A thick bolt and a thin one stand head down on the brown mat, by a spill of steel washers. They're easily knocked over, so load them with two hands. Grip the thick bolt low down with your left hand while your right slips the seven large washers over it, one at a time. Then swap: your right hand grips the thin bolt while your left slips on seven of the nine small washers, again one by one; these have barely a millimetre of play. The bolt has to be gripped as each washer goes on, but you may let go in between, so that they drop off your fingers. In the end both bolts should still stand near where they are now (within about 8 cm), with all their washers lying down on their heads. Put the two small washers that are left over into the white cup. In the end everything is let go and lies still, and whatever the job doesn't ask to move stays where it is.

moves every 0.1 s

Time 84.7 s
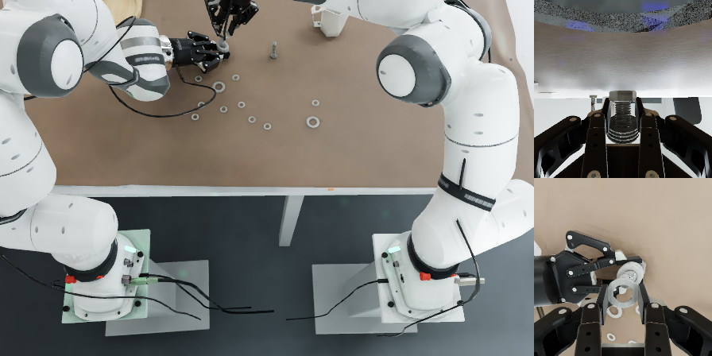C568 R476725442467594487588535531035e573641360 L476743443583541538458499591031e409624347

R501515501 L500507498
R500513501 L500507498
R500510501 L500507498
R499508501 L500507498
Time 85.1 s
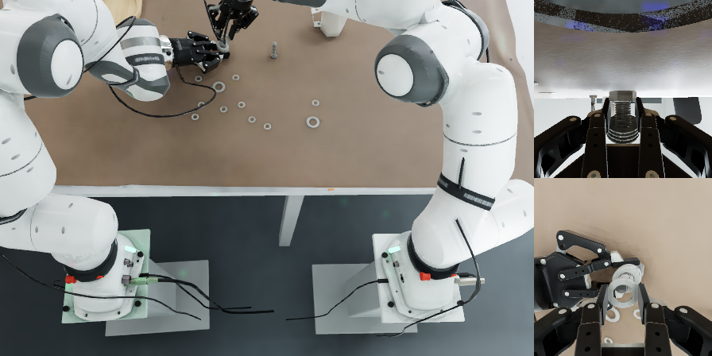C568 R476728441467594487588535531035e573642360 L476743443583541538458499591031e409624347

R499506501 L500507498
R497505501 L500507498
R496505500 L500507498
R495505500 L500507498
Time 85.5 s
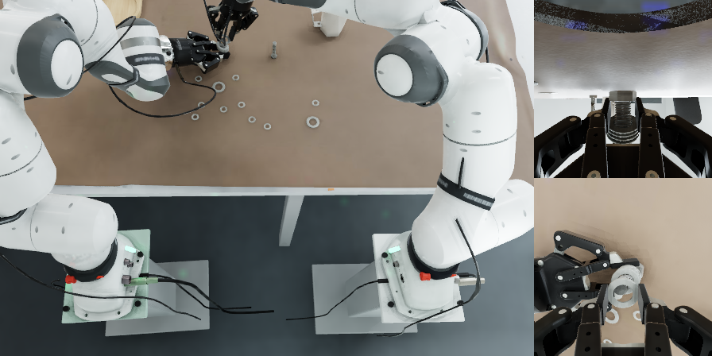C568 R475729441467594487588535531035e573643361 L476743443583541538458499591031e409624347

R493505499 L500507498
R493506499 L500507498
R493506499 L500507498
R494507499 L500507498
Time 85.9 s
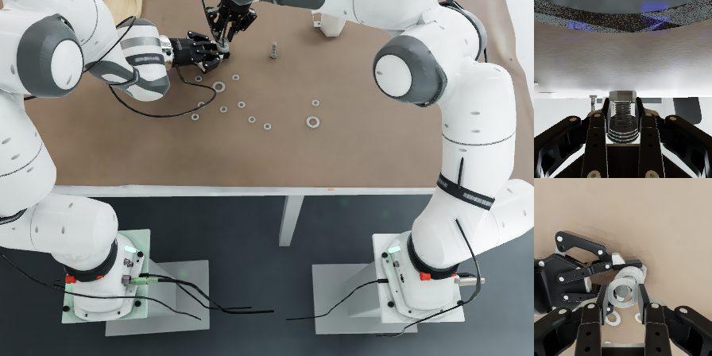C568 R474730441467593487588536531035e572643361 L476743443583541538458499591031e409624347

R495507499 L500507498
R498508500 L500507498
R500509501 L500507498
R500507501 L500507498
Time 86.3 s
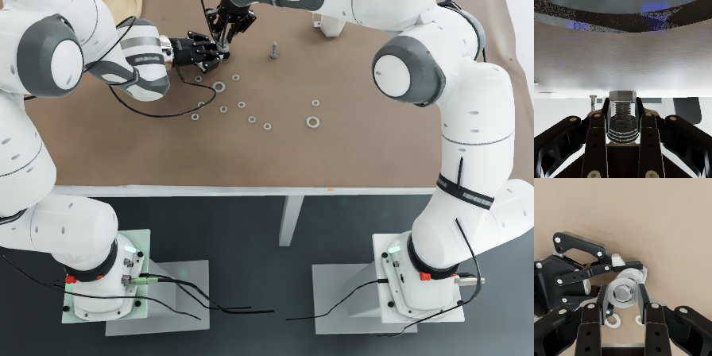C568 R474731441467593487588536531035e572644361 L476743443583541538458499591031e409624347

R500506500 L500507498
R500504501 L500507498
R500503501 L500507498
R500503501 L500507498
R500503501 L500507498
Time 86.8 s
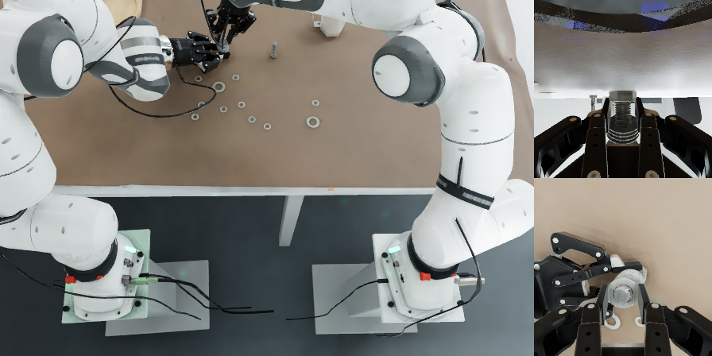C568 R474732441467593487588536531035e572644361 L476743443583541538458499591031e409624347

R500502500 L500507498
L500507498
L500507498
L500507498
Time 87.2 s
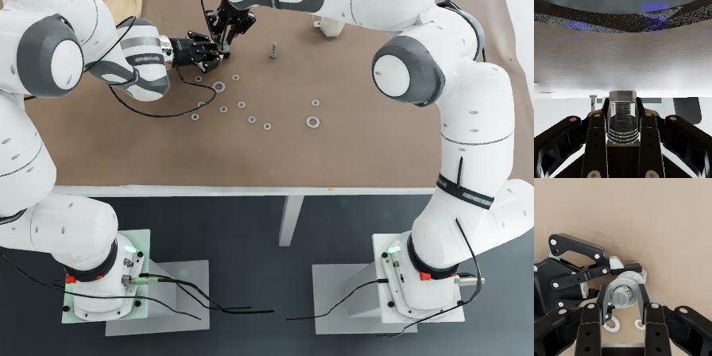C568 R474733441466593488588536531035e572644361 L476743443583541538458499591031e409624347

L500507498
L500507498
L500507498
L500507498
R501499500500500499514 L500507498
R501498500500500499513 L500507498
R501498500500500499513 L500507498
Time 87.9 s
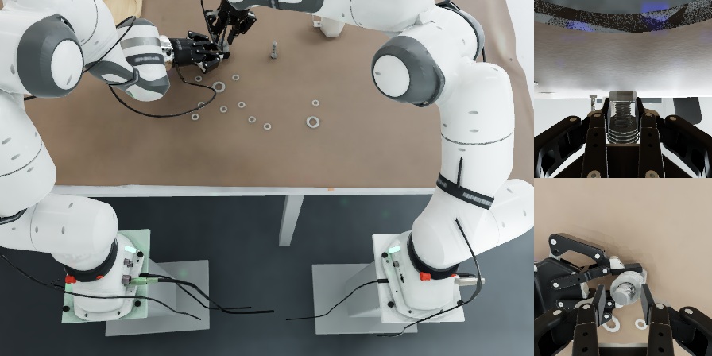C568 R473733441466593488588536531044e572644361 L476743443583541538458499591031e409624347

R501498500500500499506 L500507498
R503494501500500499510 L500507498
R504491502500501499510 L500507498
R507482499500501499511 L500507498
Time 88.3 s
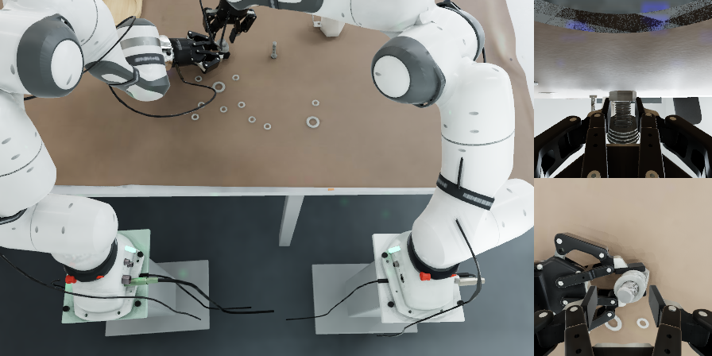C568 R473731441466593489588536532058e572643360 L476743443583541538458499591031e409624347

R509475496 L500507498
R520480485499502496500 L500507498
R531489474499504494500 L500507498
R535497470499505494500 L500507498
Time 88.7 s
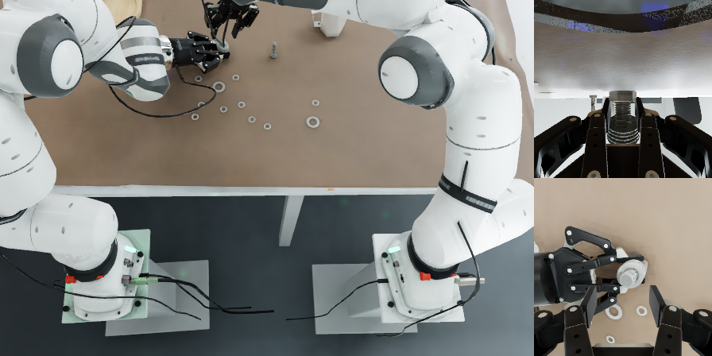C568 R476726439468594490589533532058e574638357 L476743443583541538458499591031e409624347

R540503466499506493500 L500507498
R542506465500507493500 L500507498
R543507465500507494500 L500507498
R543507464500507494500 L500507498
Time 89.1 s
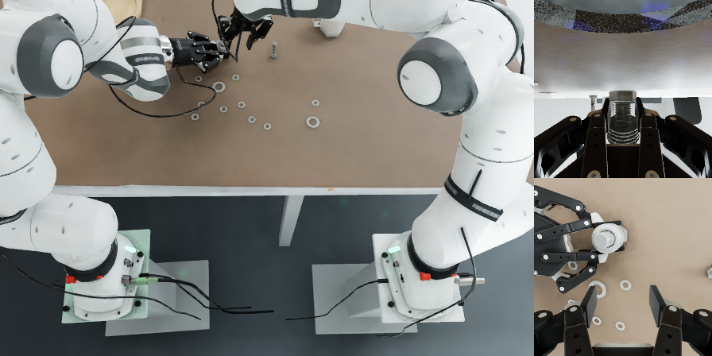C568 R486727430474596491592527529058e578629349 L476743443583541538458499591031e409624347

R544506463501508494500 L500507498
R542505464501508494500 L500507498
R542505463501508494500 L500507498
R542504463501507494500 L500507498
